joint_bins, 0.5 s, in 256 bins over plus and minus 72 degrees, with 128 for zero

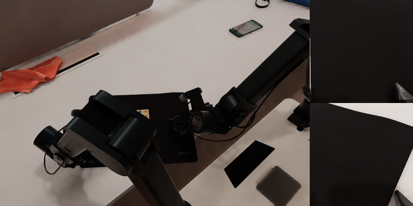R joints 70 119 65 -10 48 68, 264 49 18, 79 2 -61, -10 -98 -17, 87. L joints 22 112 57 -12 48 57, 398 315 14, 49 -62 -62, -74 -67 8, 87. Camera -59 442 704, 49 -41 -77, -64 -77 0

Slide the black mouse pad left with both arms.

127 139 146 125 126 123 254 138 134 138 117 130 137 255
